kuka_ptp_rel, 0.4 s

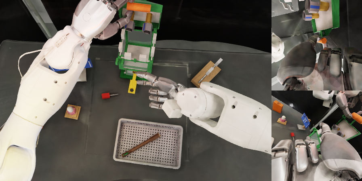R joints 105 -41 -31 98 52 -21 -16, 500 4 222, 26 97 -2, 0 2 100, 66, tips -57 -56 201, -55 -136 201, -25 -77 96, -5 -80 91, 13 -87 82. L joints 68 -25 37 62 -120 -25 18, 659 31 378, 60 -70 -39, 49 -6 87, 18, tips -43 81 194, -43 109 194, -25 77 98, -4 79 93, 14 85 83. Camera 237 13 950, 30 0 -95, 1 -100 0

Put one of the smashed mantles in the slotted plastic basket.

R: PTP_REL {A1 -17.33, A2 3.56, A3 20.38, A4 -5.81, A5 21.89, A6 -2.82, A7 -4.33}
R: GRIP(67.5)
L: GRIP(0.0)
